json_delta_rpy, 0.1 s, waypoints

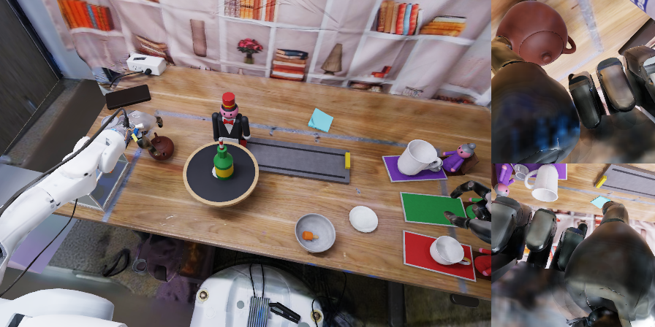R 391 -372 270, 43 64 -63, -90 35 -26, 34, tips 42 -145 239, 44 -188 238, 36 -145 142, 59 -145 137, 72 -151 118. L 586 423 83, 14 4 -99, 96 24 14, 91, tips -56 123 225, -57 230 221, -21 160 127, 2 159 126, 18 171 111. Camera 30 28 884, 54 9 -84, 16 -99 0

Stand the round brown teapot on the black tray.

{"right": {"position": {"x": -0.1, "y": 0.8, "z": -0.5}, "rotation": {"roll": 0.0, "pitch": 0.0, "yaw": -0.1}, "grip": 0.38, "thumb": {"thumb_x": 0.1, "thumb_y": -0.3, "thumb_z": -0.1}, "index": {"index_x": 0.1, "index_y": 0.5, "index_z": -0.1}}, "left": {"position": {"x": -2.1, "y": -1.8, "z": -26.5}, "rotation": {"roll": -0.2, "pitch": 0.2, "yaw": 0.0}, "grip": 1.00, "thumb": {"thumb_x": 0.1, "thumb_y": 0.3, "thumb_z": 0.1}, "index": {"index_x": 0.2, "index_y": -0.4, "index_z": 0.1}}}
